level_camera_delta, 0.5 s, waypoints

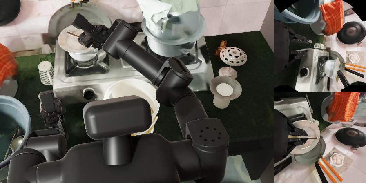R -238 938 1076, -56 59 59, 43 -41 81, 9. L -357 1071 823, -29 42 86, 95 0 32, 31. Camera 1227, 0 77 63, 100 0 0

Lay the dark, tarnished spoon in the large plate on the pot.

R503510501500501500512 L500500500500500500501
